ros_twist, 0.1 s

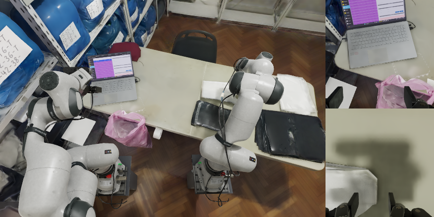R 589 -671 42, 0 0 -100, -27 -96 0, 48. L 351 371 383, 47 1 -88, -2 -100 -2, 89. Camera -164 -15 1160, 46 -1 -89, -2 -100 0

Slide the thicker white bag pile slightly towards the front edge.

right_twist: {linear: {x: 0.000, y: -0.003, z: -0.024}, angular: {x: 0.00, y: 0.00, z: 0.00}}
right_gripper: {position: 0.049}
left_twist: {linear: {x: 0.000, y: 0.000, z: 0.000}, angular: {x: 0.00, y: 0.00, z: 0.00}}
left_gripper: {position: 0.089}
